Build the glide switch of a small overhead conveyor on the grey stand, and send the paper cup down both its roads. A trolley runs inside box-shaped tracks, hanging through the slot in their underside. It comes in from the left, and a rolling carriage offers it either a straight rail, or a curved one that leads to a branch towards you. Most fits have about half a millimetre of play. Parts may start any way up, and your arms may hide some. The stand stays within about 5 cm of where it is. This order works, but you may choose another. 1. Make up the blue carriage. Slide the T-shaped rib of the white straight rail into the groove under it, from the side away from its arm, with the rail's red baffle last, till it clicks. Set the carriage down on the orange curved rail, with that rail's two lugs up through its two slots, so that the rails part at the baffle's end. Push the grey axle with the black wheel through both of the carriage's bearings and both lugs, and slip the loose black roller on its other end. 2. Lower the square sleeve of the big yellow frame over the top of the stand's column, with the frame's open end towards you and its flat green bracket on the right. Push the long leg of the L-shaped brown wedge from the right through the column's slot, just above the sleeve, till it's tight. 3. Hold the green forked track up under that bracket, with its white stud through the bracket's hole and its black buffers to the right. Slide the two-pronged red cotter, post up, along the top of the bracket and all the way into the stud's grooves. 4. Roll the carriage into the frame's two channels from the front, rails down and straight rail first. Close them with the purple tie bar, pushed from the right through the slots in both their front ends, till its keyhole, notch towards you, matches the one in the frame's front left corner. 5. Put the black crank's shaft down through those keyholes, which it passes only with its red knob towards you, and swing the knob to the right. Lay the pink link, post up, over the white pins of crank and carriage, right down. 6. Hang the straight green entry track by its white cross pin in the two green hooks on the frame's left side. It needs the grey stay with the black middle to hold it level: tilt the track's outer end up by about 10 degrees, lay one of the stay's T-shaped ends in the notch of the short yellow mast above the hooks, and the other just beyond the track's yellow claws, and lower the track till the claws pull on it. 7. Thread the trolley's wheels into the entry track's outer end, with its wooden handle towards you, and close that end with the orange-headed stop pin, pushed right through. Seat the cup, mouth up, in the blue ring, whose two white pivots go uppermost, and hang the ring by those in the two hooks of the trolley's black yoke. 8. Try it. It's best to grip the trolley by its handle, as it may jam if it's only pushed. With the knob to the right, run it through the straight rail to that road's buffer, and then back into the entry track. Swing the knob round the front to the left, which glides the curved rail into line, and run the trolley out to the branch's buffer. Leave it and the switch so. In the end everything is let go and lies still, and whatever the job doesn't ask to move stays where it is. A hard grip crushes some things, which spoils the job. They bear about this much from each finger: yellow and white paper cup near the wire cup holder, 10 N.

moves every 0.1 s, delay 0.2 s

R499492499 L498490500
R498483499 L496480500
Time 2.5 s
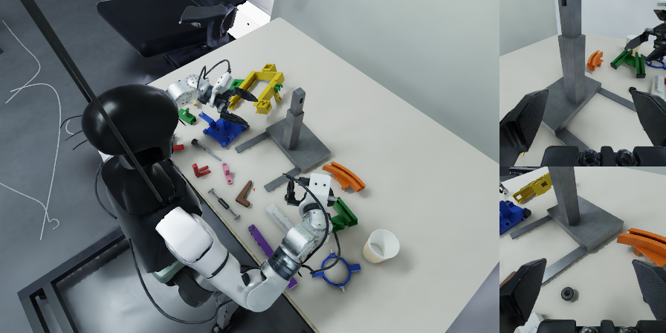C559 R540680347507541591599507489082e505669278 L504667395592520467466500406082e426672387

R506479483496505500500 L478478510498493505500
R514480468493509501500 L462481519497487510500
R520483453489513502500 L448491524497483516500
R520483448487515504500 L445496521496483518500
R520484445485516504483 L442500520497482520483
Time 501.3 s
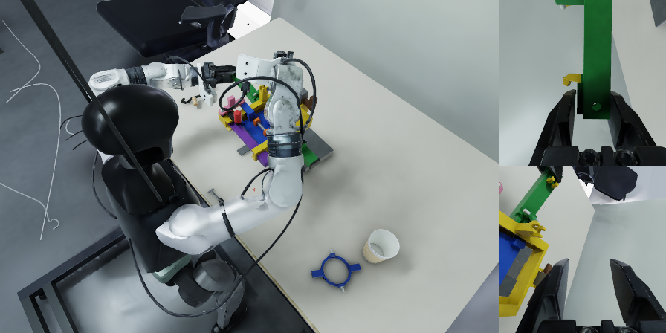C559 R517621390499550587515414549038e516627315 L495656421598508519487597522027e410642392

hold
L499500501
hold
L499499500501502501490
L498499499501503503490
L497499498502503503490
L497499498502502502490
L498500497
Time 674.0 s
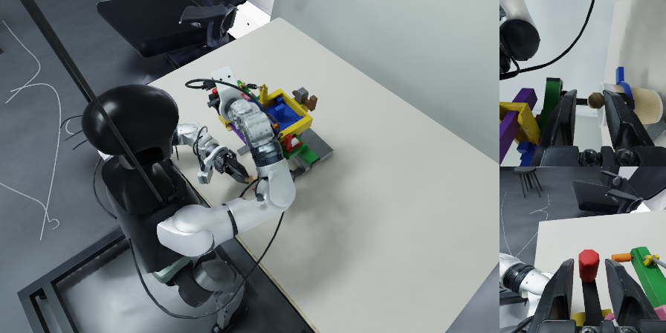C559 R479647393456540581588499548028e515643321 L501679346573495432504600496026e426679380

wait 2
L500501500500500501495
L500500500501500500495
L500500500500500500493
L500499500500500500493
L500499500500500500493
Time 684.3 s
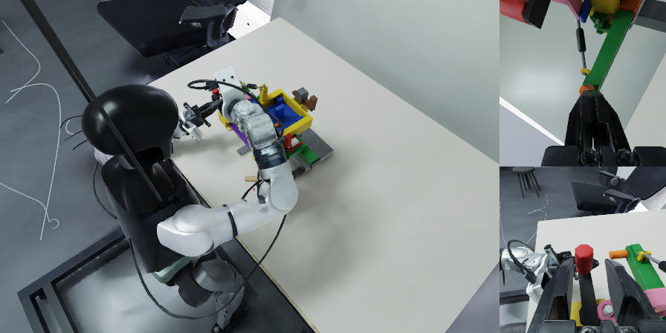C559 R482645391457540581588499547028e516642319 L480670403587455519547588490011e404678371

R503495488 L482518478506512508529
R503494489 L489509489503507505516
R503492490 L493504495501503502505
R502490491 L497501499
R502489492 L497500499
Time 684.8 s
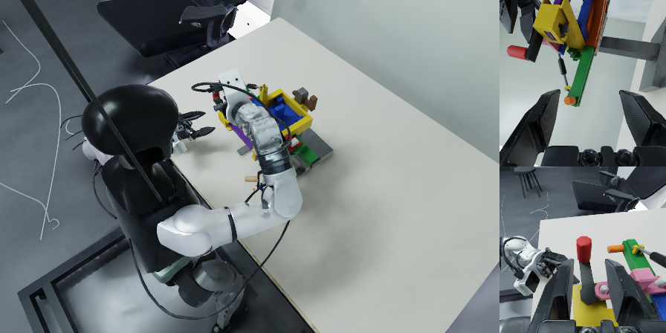C559 R484643386457540581588499548028e518640315 L473677395593464501536593492059e399673372

R501488493 L497501500
R503489493 L498501500
R505491493499501501500
R508493493
R509495494499502502533
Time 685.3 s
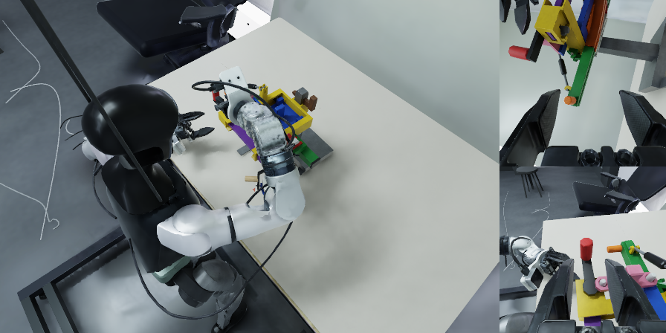C559 R485638383456540581588498548028e518638313 L473677395593464501536593492059e399673372

R510497494500502502533
R510498494500501502520
R512499494499501502500
R512498494499502502500
R513499494499503502500
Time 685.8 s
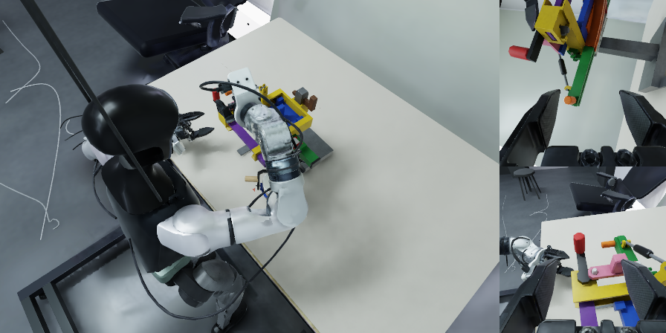C559 R489637380457540581588501547060e519637309 L473677395593464501536593492059e399673372

R513500493499503502500
R512500493500502502500
R512500493500502502500
R512499493500502502500
R512498492500503502500
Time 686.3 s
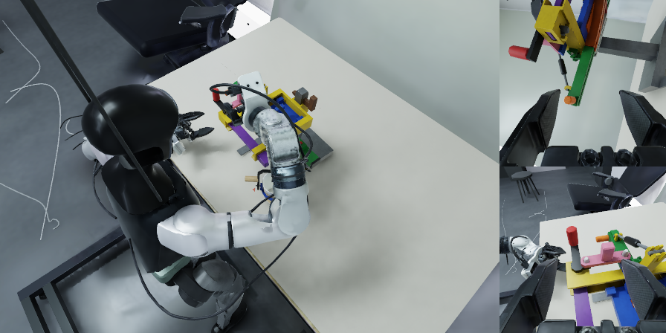C559 R495637377459539582590504543060e520637305 L473677395593464501536593492059e399673372

R513498492499503502500
R512499491499503502500
R513500490499502502500
R522500481498505504500
R531498472497507504500
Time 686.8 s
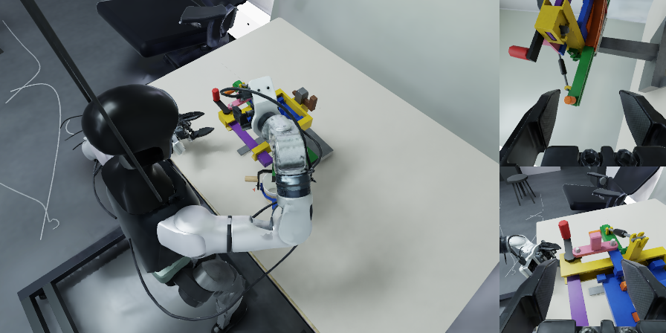C559 R500636374462539584592506539060e520637299 L473677395593464501536593492059e399673372

R537498460496510505500
R538496453496511505500
R540503455496514506500
R541509461497516506500
R545518467497519505500
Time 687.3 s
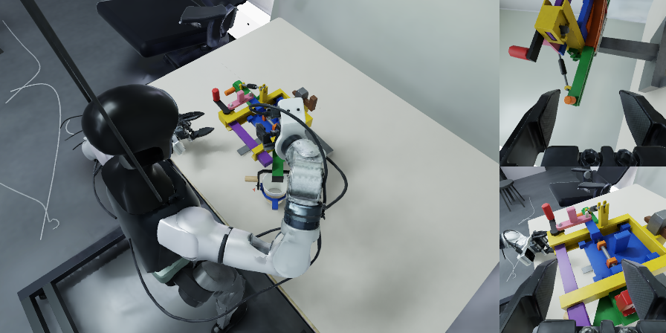C559 R516637356473542586596514523060e517635284 L473677395593464501536593492059e399673372

R547522469497521504500
R546523467496522501500
R544523465496521499500
R540521461494520497500e485498481
R538517459493519496500e488501485
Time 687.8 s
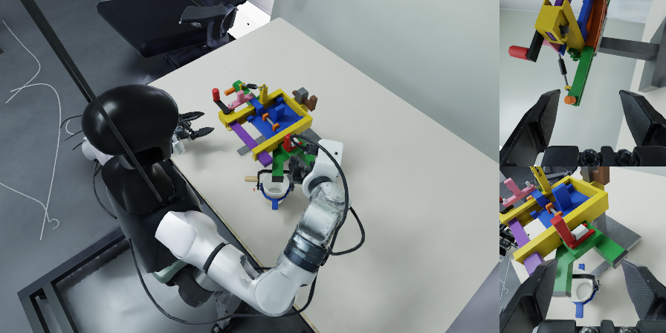C559 R536651340498551586597522489060e511635271 L473677395593464501536593492059e399673372

R535516453489519494500
R533514450487518493500
R529515446483517493500
R528513443481516492500
R521512450481513493500
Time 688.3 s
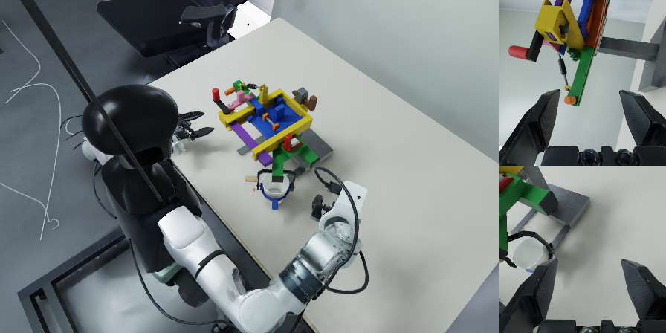C559 R550662319523565572590513459060e505636264 L473677395593464501536593492059e399673372

R516509459484509495500
R509503477490505497500
R504501489495502499500
R502499496
R501500497
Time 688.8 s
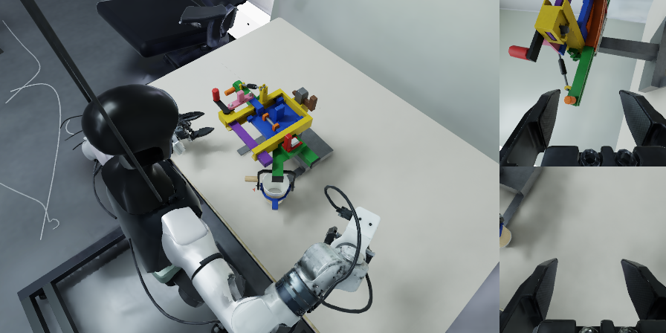C559 R555666304535576555585499448060e503636262 L473677395593464501536593492059e399673372

R501501497
R501501497
R501501498
hold
hold
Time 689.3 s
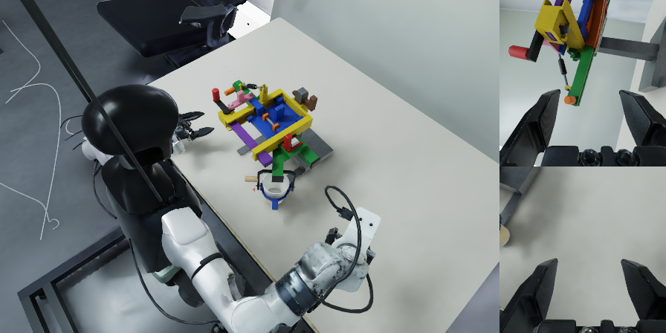C559 R556666304535576554585498448060e503636262 L473677395593464501536593492059e399673372

hold
hold
hold
hold
hold
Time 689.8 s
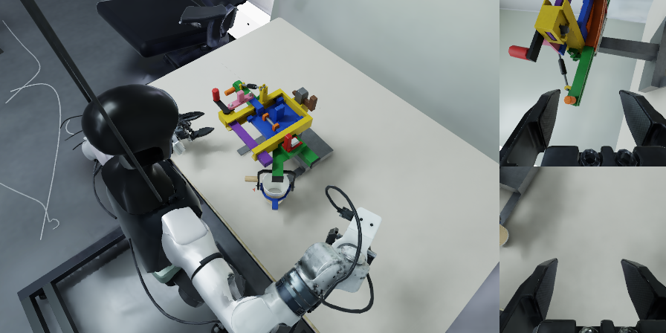C559 R556665304535576554585498448060e503636262 L473677395593464501536593492059e399673372

hold
hold
hold
hold
hold
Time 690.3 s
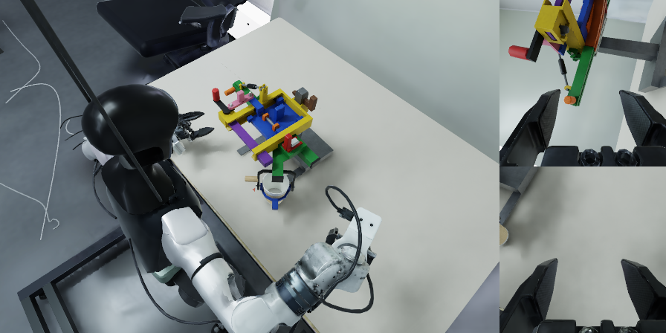C559 R556666303535576554585498448060e503636262 L473677395593464501536593492059e399673372

hold
hold
hold
hold
hold
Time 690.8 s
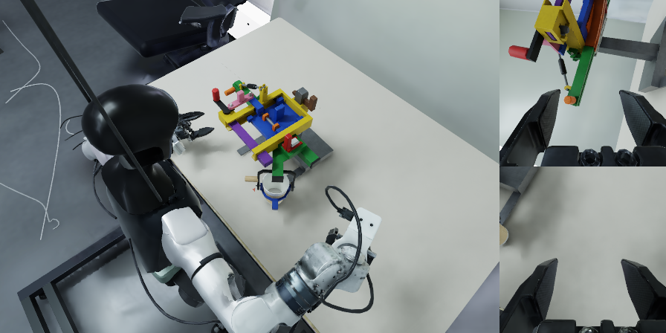C559 R556666303535577554585498448060e503636262 L473677395593464501536593492059e399673372

done
